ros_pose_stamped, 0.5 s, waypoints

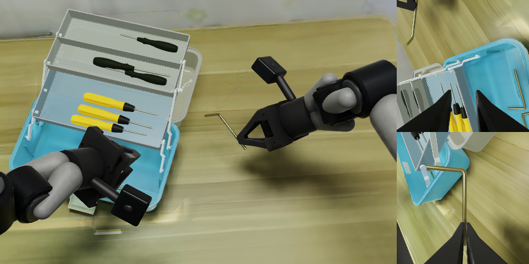R 490 -79 107, -2 73 -69, 45 -61 -66, 3. L 443 109 146, 35 -52 -78, -63 49 -61, 26. Camera 183 11 879, 38 -2 -92, -4 -100 0
right_pose: {position: {x: 0.4903, y: -0.0791, z: 0.1068}, orientation: {x: -0.893, y: -0.213, z: -0.084, w: 0.387}}
right_gripper: {position: 0.0026}
left_pose: {position: {x: 0.4430, y: 0.1089, z: 0.1459}, orientation: {x: -0.386, y: 0.860, z: -0.328, w: 0.058}}
left_gripper: {position: 0.0259}

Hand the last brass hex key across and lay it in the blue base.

right_pose: {position: {x: 0.4527, y: -0.0464, z: 0.1288}, orientation: {x: -0.847, y: -0.166, z: -0.035, w: 0.504}}
right_gripper: {position: 0.0000}
left_pose: {position: {x: 0.4341, y: 0.0704, z: 0.1592}, orientation: {x: -0.280, y: 0.836, z: -0.457, w: 0.119}}
left_gripper: {position: 0.0280}
